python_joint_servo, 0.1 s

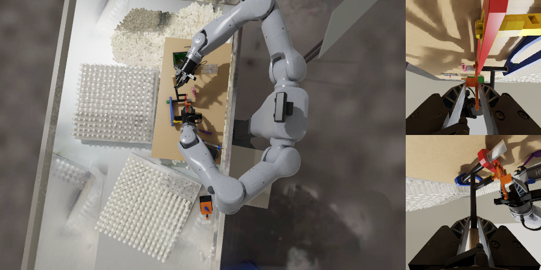R joints 31 -35 -63 -94 -65 16 -41, 506 -126 212, 45 87 -20, -82 49 29, 12. L joints 152 57 -128 -100 84 6 27, 437 -47 163, 12 -82 -55, 99 17 -3, 22. Camera 334 175 1167, 1 -7 -100, -99 -10 0
right.servo_j([0.534, -0.605, -1.095, -1.643, -1.137, 0.284, -0.714])
right.gripper.move(0.012)
left.servo_j([2.646, 0.997, -2.243, -1.738, 1.470, 0.098, 0.464])
left.gripper.move(0.022)

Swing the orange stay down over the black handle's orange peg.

right.servo_j([0.531, -0.607, -1.097, -1.642, -1.138, 0.280, -0.712])
right.gripper.move(0.000)
left.servo_j([2.646, 0.995, -2.242, -1.741, 1.472, 0.100, 0.461])
left.gripper.move(0.000)
